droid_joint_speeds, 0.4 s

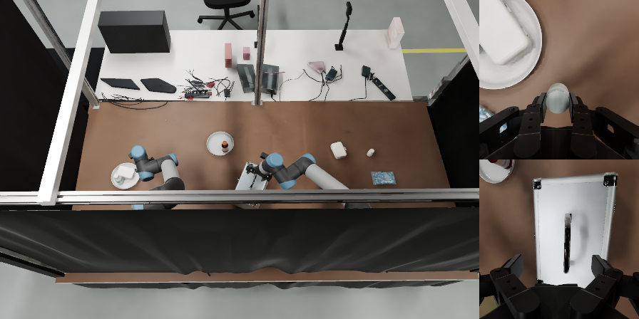R joints -142 -92 111 -126 -80 60, 300 61 263, 11 31 -94, -33 -88 -33, 85. L joints -158 -80 120 -137 -87 -19, 413 727 109, 11 9 -99, 66 -75 0, 27. Camera -493 146 2055, 45 0 -89, 1 -100 0

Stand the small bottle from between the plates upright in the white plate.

[0.00, 0.00, 0.00, 0.00, 0.00, 0.00, 0.00, 0.34, 0.08, -0.15, 0.09, 0.00, -0.01, 0.85]
